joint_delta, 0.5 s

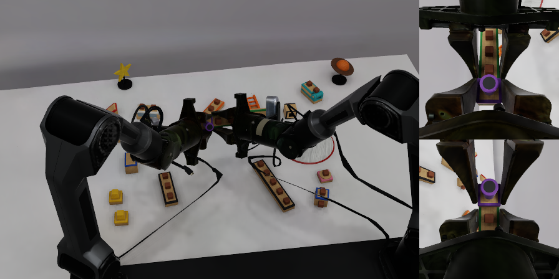R joints 41 113 -49 4 -36 109, 357 37 187, 67 63 -39, 52 -2 85, 31. L joints -37 97 -34 -4 -29 -103, 339 70 199, 72 -52 -46, -53 2 -85, 31. Camera -489 151 1047, 68 -7 -73, -11 -99 0

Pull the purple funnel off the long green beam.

R452547482528540492469 L438476478494498528469
